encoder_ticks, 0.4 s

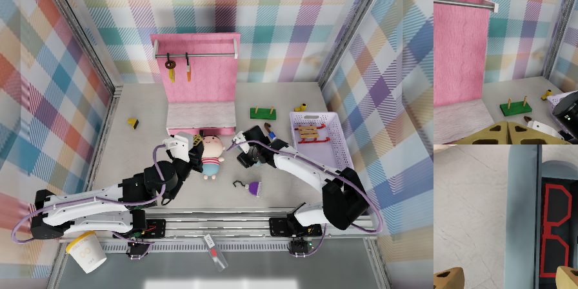R joints 36 79 50 -32 5 -12, 278 -129 102, 44 19 -88, 67 -72 18, 55. L joints -77 53 50 1 -52 -10, 192 54 373, 90 -44 -3, -43 -89 16, 0. Camera -161 1 954, 50 0 -87, -1 -100 -1
2456,2951,2617,1685,2109,1915,55,1170,2651,2616,2057,1461,1934,0

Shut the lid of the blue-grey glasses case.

2449,2985,2601,1767,2132,1915,56,1170,2651,2616,2057,1461,1934,0
